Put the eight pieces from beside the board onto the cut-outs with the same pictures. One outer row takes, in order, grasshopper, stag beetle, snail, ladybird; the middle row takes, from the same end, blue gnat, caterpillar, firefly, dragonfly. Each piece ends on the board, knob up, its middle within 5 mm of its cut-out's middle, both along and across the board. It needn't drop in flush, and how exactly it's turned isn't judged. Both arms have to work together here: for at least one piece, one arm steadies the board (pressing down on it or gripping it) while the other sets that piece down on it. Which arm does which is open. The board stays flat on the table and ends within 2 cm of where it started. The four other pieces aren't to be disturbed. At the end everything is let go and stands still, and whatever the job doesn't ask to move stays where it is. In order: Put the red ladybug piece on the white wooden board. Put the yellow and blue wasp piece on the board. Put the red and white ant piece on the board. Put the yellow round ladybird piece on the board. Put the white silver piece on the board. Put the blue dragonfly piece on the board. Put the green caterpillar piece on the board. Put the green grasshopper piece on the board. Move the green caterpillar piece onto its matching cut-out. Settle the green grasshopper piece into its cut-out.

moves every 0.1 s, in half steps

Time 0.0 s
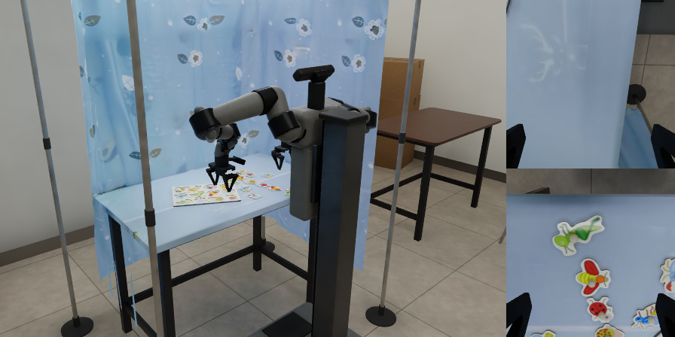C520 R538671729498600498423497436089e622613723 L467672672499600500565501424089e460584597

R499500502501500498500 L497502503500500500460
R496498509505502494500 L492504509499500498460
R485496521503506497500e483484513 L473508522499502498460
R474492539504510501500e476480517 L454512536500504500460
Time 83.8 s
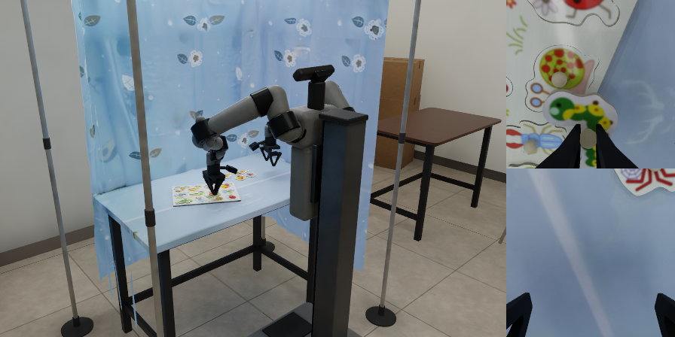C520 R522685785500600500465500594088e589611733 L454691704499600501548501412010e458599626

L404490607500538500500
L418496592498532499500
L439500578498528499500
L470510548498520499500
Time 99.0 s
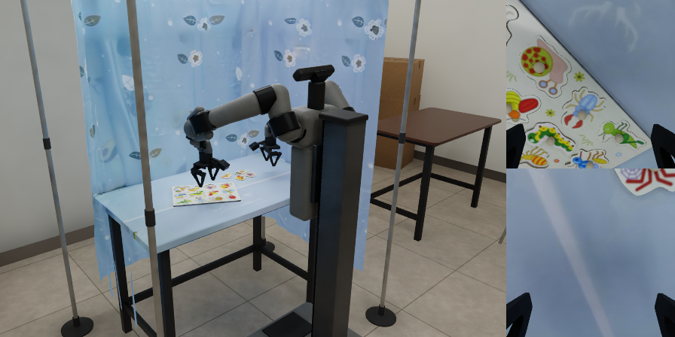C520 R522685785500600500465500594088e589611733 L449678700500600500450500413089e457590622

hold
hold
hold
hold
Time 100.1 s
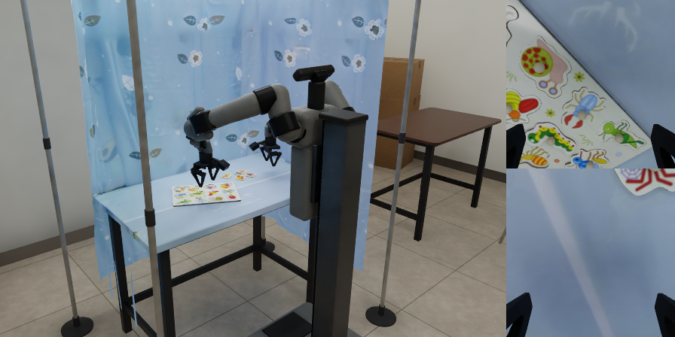C520 R522685785500600500465500594088e589611733 L449678700500600500450500414089e457590621

done
